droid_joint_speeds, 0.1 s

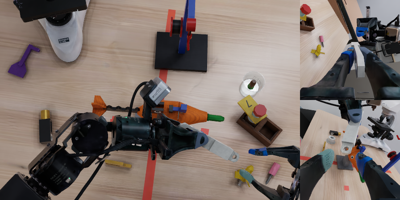R joints 10 65 -57 62 -3 14 85, 191 -179 212, 22 97 -4, 90 -19 39, 35. L joints -6 -18 33 100 -78 -12 50, 220 -89 237, 12 -97 -23, -49 -26 83, 6. Camera 56 -18 910, 31 4 -95, 12 -99 0

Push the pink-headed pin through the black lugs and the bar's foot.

[0.77, -0.03, -0.18, -0.32, -1.32, -0.06, 0.02, 0.61, -1.22, 0.04, -0.17, -0.29, 0.00, -0.20, 1.61, 1.00]
